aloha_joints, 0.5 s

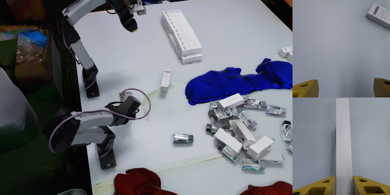R joints 25 49 12 -17 -32 -35, 149 -46 54, 23 69 -68, 95 -33 -1, 15. L joints 13 79 99 -85 5 11, 276 258 313, 44 0 -90, 1 -100 0, 50. Camera 38 -748 1086, 18 58 -80, 96 -29 0
[0.222, 1.374, 1.726, -1.479, 0.096, 0.193, 0.53, 0.433, 0.852, 0.205, -0.292, -0.561, -0.618, 0.16]

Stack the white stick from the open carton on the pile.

[0.222, 1.374, 1.726, -1.479, 0.096, 0.193, 0.53, 0.499, 0.836, 0.116, -0.194, -0.483, -0.542, 0.11]
